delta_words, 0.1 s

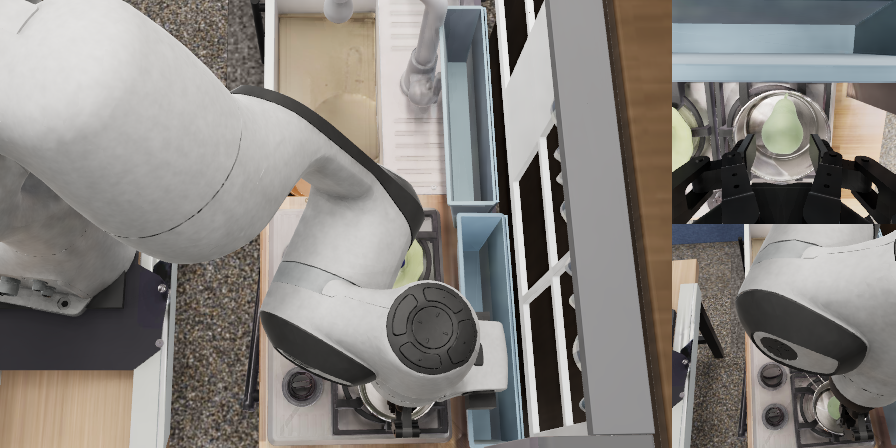R 70 952 106, -1 100 0, 2 0 -100, 48. Camera 1027, 0 96 29, 100 0 0

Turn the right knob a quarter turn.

R left 58 up 30 ccw 3 close 1
